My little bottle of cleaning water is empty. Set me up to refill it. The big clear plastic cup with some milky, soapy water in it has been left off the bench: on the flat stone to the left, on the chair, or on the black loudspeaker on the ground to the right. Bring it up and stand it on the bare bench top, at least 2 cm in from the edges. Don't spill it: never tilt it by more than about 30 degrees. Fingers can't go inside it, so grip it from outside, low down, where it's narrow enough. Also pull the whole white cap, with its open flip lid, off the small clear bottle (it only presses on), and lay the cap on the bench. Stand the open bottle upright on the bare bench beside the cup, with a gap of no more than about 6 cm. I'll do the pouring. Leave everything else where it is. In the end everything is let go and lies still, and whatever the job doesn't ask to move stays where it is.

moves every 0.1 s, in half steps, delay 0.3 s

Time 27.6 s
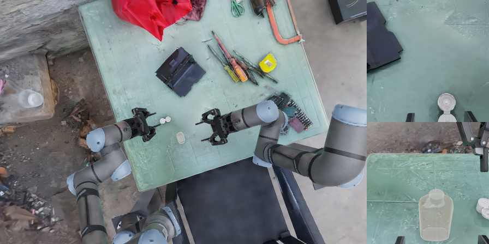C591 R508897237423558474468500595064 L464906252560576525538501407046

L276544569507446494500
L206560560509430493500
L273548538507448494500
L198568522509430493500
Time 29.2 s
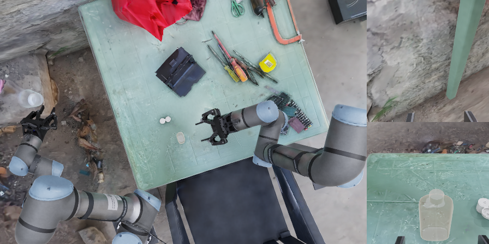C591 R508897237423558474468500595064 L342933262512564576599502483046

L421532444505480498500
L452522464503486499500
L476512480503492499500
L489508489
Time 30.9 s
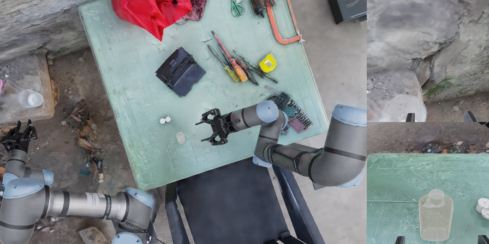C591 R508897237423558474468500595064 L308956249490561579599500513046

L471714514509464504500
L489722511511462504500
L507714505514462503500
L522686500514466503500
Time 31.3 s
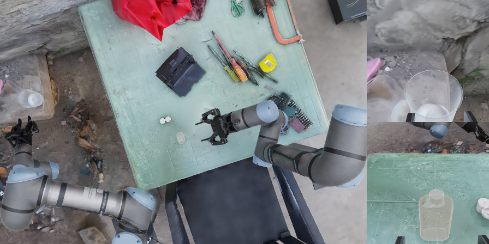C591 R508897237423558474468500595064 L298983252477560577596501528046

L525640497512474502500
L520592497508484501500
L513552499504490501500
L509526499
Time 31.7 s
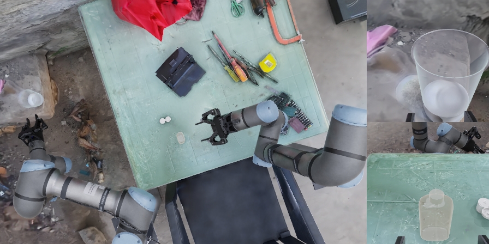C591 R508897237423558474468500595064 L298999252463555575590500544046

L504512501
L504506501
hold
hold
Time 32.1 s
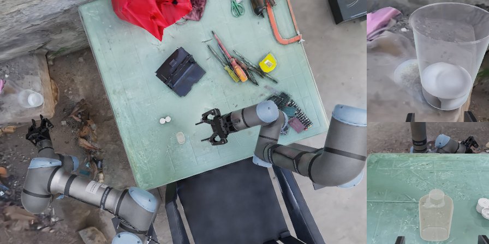C591 R508897237423558474468500595064 L299999252460553574588500548046

hold
hold
hold
hold
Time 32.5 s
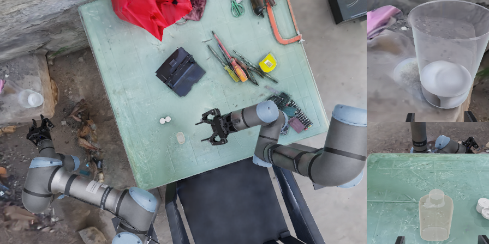C591 R508897237423558474468500595064 L299999252459553574588500548046

L498504510500500500540
L498508521500500500540
L498510523500500500540
L497514529500500500540
L498516533500500500528
L496520537500500500514
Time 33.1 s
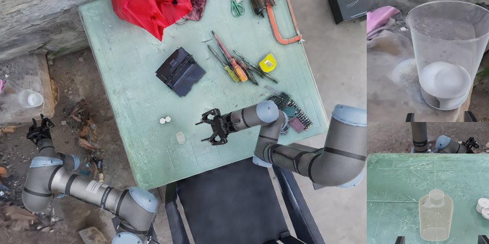C591 R508897237423558474468500595064 L299999253459553574588500548053

L495522541
L495522541
L490522541
L489522541
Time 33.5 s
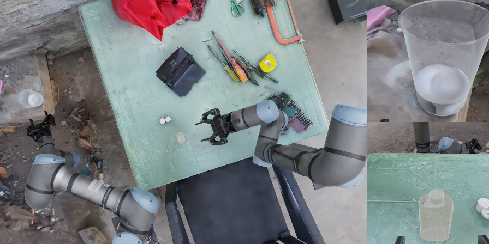C591 R508897237423558474468500595064 L299999257459553574588501548087

L484522541
L482522540
L480520540
L481520538
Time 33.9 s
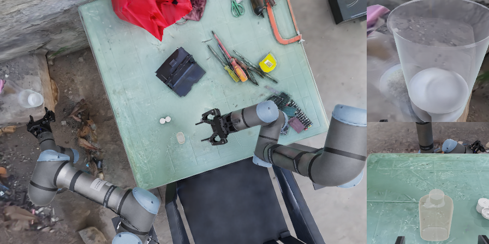C591 R508897237423558474468500595064 L298999262459553574588501548088

L483518534
L483518532
L484516530
L485516527
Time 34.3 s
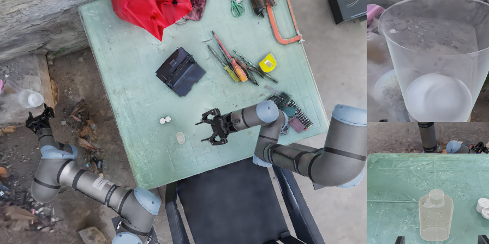C591 R508897237423558474468500595064 L296999267459553574588501548088

L488514525
L489514522
L490512520
L491512518
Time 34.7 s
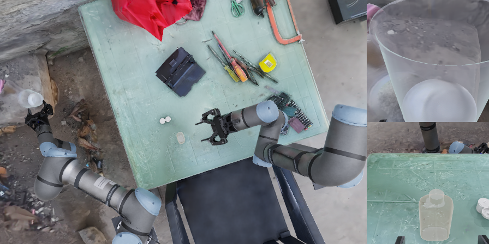C591 R508897237423558474468500595064 L294999271459553574588501548088

L492510516
L492510514
L493508512
L493508512
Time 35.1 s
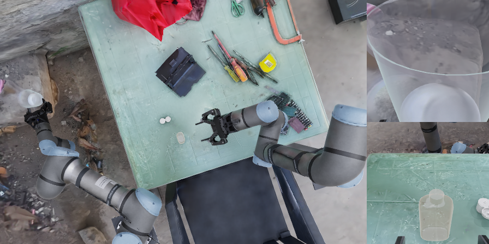C591 R508897237423558474468500595064 L292999273459553574588501548088

L495506509
L495506507
L495506507
L497506507
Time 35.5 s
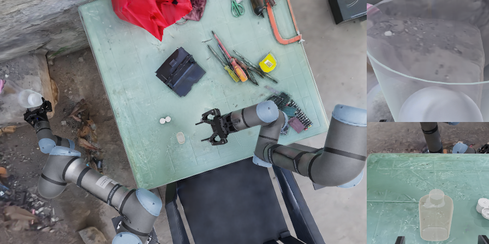C591 R508897237423558474468500595064 L291999275459553574588501548088

L497506507
L497504507
L498504506
L496504505
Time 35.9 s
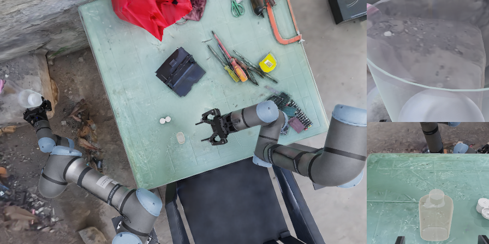C591 R508897237423558474468500595064 L291999276459553574588501548088

L496504505
L496506505
L495506507
L497506507
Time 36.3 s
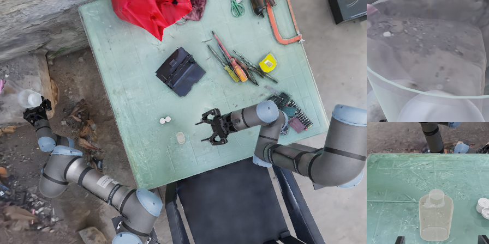C591 R508897237423558474468500595064 L291999277459553574588501548088

L497506507
L498504506
L499504504
hold
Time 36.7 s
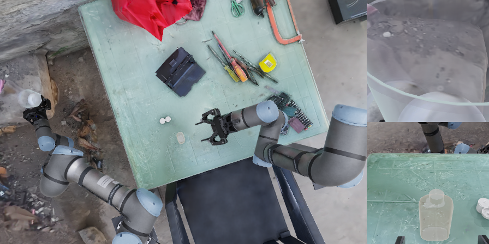C591 R508897237423558474468500595064 L290999277459553574588501548088

hold
hold
hold
hold
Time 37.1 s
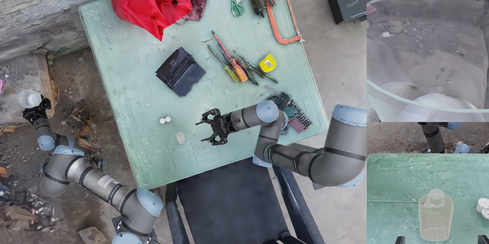C591 R508897237423558474468500595064 L290999278459553574588501548088

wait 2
L500500500500500500460
L500500500500500500460
L500500500500500500460
hold
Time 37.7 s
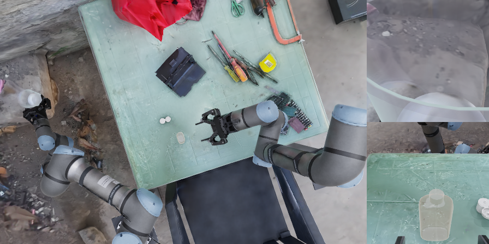C591 R508897237423558474468500595064 L290999278459553574588500548088

L500500500500500500460
L500500500501500498460
L500500500501500498460
hold
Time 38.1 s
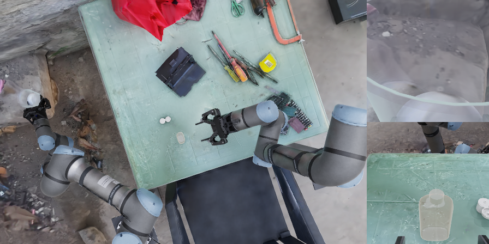C591 R508897237423558474468500595064 L290999278459553574588500548074

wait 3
L498490499
L498480499
L498468499
L498456499
L496446500
L496454500
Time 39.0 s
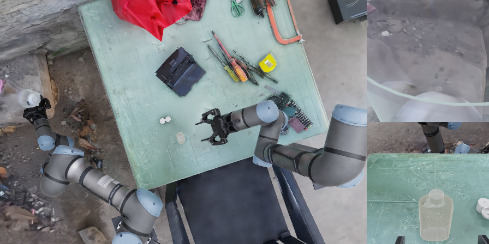C591 R508897237423558474468500595064 L290999278460554574588500548074

L496454500
L496454500
L496464500
L496472500
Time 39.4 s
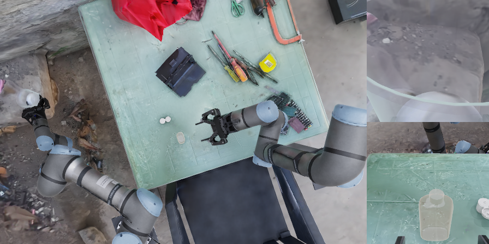C591 R508897237423558474468500595064 L290999278460554574588499548074

L496480500
L496486500
L496490500
L496492500
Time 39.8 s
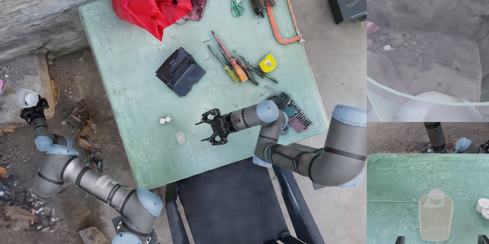C591 R508897237423558474468500595064 L290999278460554574588499548074

L496494500
L497498501
hold
hold
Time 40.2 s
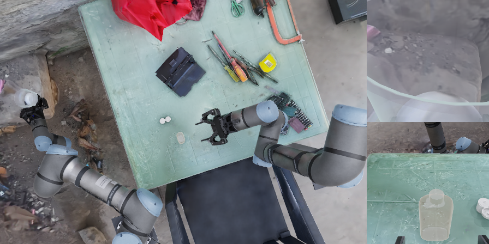C591 R508897237423558474468500595064 L290999278460554574588500548074

hold
L500496504499502502490
L503484514496508500490
L506460528492516499490
L513430548487526499490
L526396566484536498490
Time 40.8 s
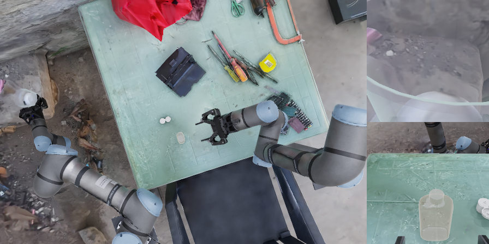C591 R508897237423558474468500595064 L290999278459553574588500548074

L543362577479548498490
L565328586479558498490
L593296586480566496490
L628266580482572495490
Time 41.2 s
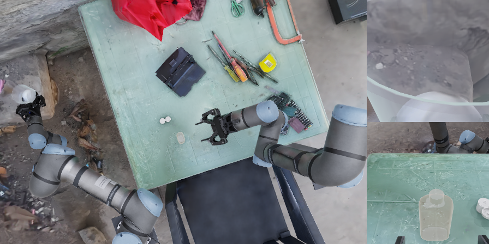C591 R508897237423558474468500595064 L290999283466557575592502540074

L609314557486558497490
L636298547489560496490
L667282535493564495490
L639324524495552496490
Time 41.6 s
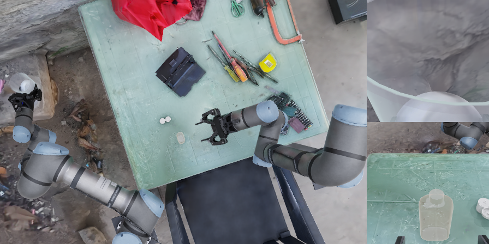C591 R508897237423558474468500595064 L300989293487564576599503515074

L673300513498558495490
L702284499502560494490
L669328495502548494490
L700310483507552494490
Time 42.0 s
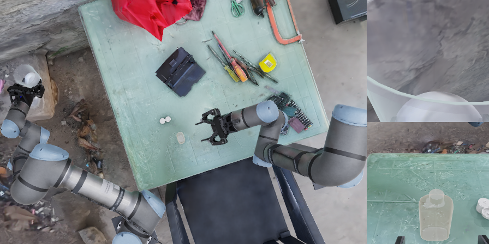C591 R508897237423558474468500595064 L316965298507567574599502490074

L650362483505538493490
L681344471507542492490
L707330458512546492490
L672364461509538493490
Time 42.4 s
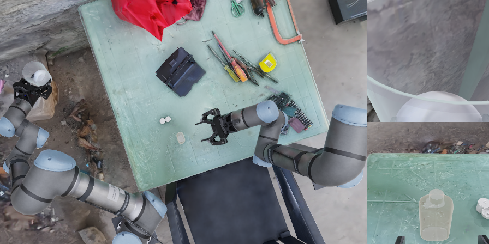C591 R508897237423558474468500595064 L337942298524566572595500468074

L690356452512540492490
L696360443514538492490
L703362437516536491490
L694374436516534491490
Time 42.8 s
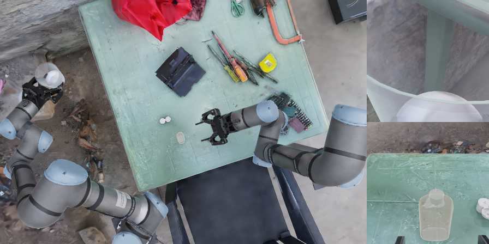C591 R508897237423558474468500595064 L358923294538562568588499452074

L667396440514528492490
L626424452511520494490
L583452468506514496490
L550474481503508497490
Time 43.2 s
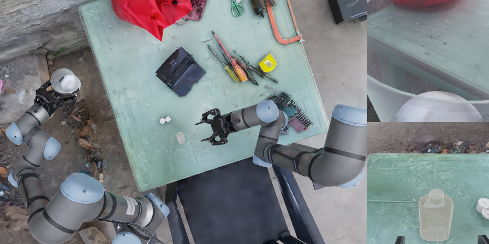C591 R508897237423558474468500595064 L381907288550556565580499439074

L528488489
L515496495
L510498497
L507500498
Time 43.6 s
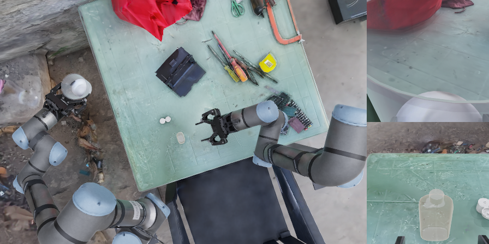C591 R508897237423558474468500595064 L393899283556553564575500434074

L505500498
L504502500
hold
hold
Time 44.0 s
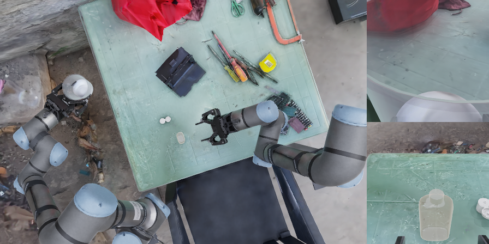C591 R508897237423558474468500595064 L394899283556553563575500434074

hold
hold
L510502495499502502490
L541508482499510504490
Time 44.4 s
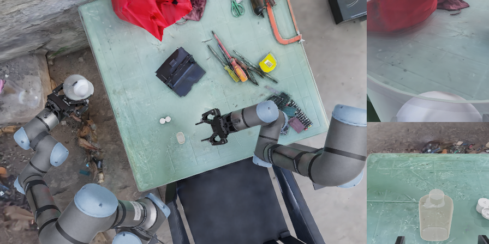C591 R508897237423558474468500595064 L395899283557553563575500434074

L592518456496524505490
L649526425493538508490
L704532388493554508490
L749536350493570508490
L704528373495558507490
L721528345497566503490
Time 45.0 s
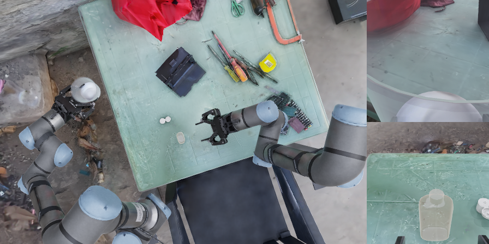C591 R508897237423558474468500595064 L404901278560555558569500428074

L729524319498572499490
L683518350498558499490
L693514324500564496490
L690508310500566494490
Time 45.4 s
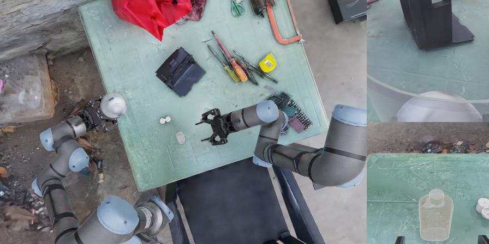C591 R508897237423558474468500595064 L431905262572558539548500412074

L647504347500552494490
L643500341501552492490
L623498355502546490490
L599498378504538491490
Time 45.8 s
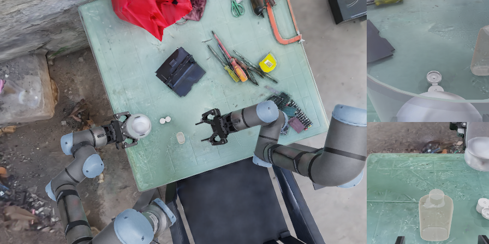C591 R508897237423558474468500595064 L455907242580557518523499403074

L569498411503526493490
L541498445501516496490
L522498470501508498490
L510498485
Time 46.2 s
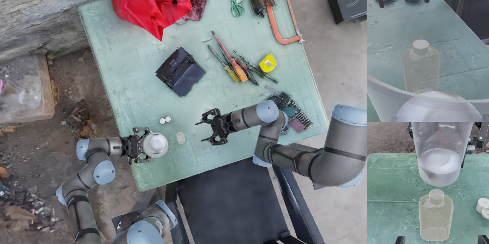C591 R508897237423558474468500595064 L470907224584554503503500400074

L505500493
L501500496
hold
hold
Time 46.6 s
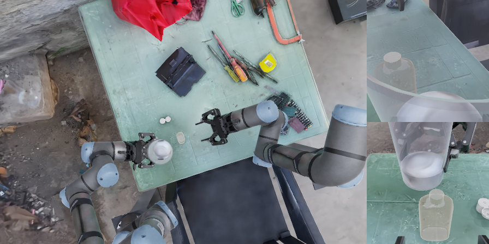C591 R508897237423558474468500595064 L474907219585553499499500400074

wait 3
L500510500
L499518502
L499526502
L500524500
L500526500
L500526500
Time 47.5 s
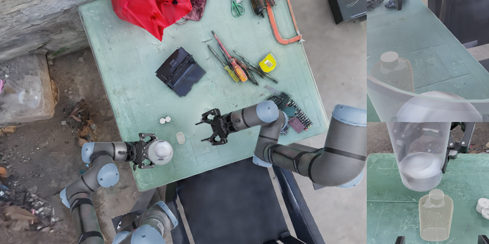C591 R508897237423558474468500595064 L474907219585553499498500400074

L498526499
L498524499
L498522499
L497522501
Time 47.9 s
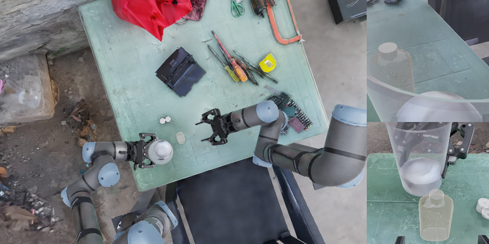C591 R508897237423558474468500595064 L474911219585553499498500400074

L497520501
L499516502
L500514500
L500512500
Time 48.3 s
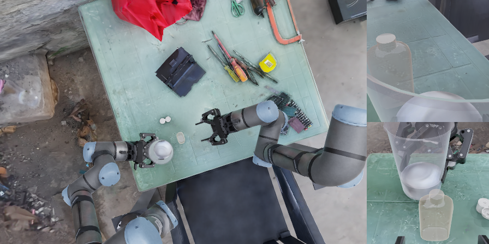C591 R508897237423558474468500595064 L474913219585553499498500400074

L500512500
L500512500
L500510500
L500508500
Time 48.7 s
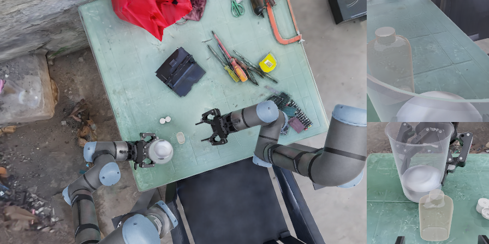C591 R508897237423558474468500595064 L474915219585553499498500400074

L500508500
L500508500
L500508500
L500510500
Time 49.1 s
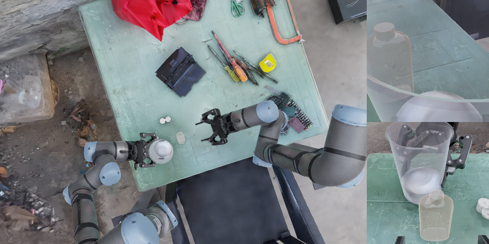C591 R508897237423558474468500595064 L474916219585553499498500400074

L500508500
L500508500
L500508500
L500508500
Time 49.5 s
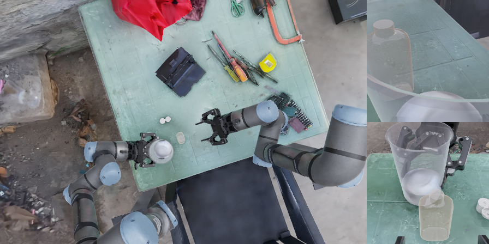C591 R508897237423558474468500595064 L474917219585553499498500400074

L500508500
L500508500
L499508502
L499506502
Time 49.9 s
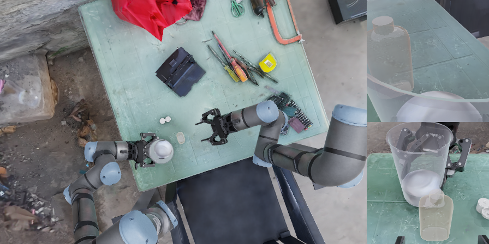C591 R508897237423558474468500595064 L474918219585553499498500400074

L499504502
L500502500
hold
L500502500500500500514
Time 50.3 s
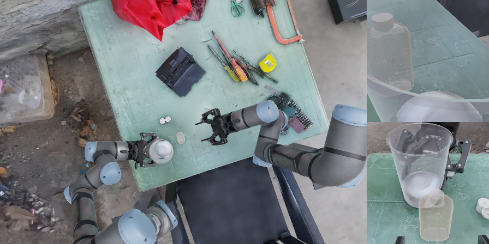C591 R508897237423558474468500595064 L474918219585553499498500400074

L500502500500500500514
L500500500500500500514
L500500500500500500514
L500500500500500500511
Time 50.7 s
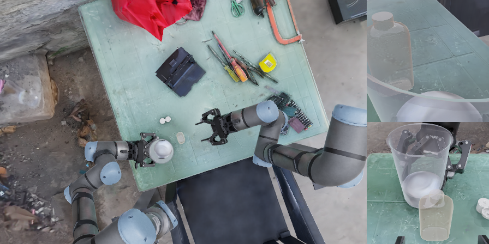C591 R508897237423558474468500595064 L474919219585553499498500400074

hold
hold
hold
hold
